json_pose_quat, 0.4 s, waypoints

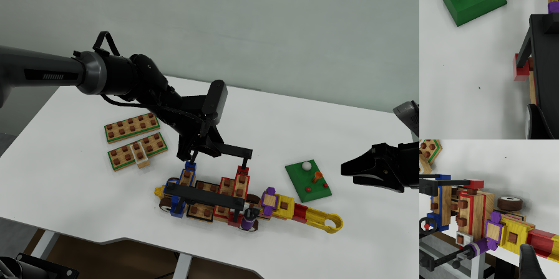R 289 -233 226, 14 63 -76, 8 -78 -63, 36. L 316 26 189, -2 -64 -77, -100 2 0, 21. Camera 21 -22 643, 56 12 -82, 21 -98 0
{"right": {"position": [0.289, -0.233, 0.226], "rotation": [0.334, -0.939, -0.016, -0.079], "gripper": 0.036}, "left": {"position": [0.316, 0.026, 0.189], "rotation": [0.242, 0.658, -0.673, 0.236], "gripper": 0.021}}

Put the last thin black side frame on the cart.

{"right": {"position": [0.288, -0.233, 0.226], "rotation": [0.334, -0.939, -0.015, -0.078]}, "left": {"position": [0.316, 0.024, 0.194], "rotation": [0.242, 0.655, -0.673, 0.242], "gripper": 0.000}}
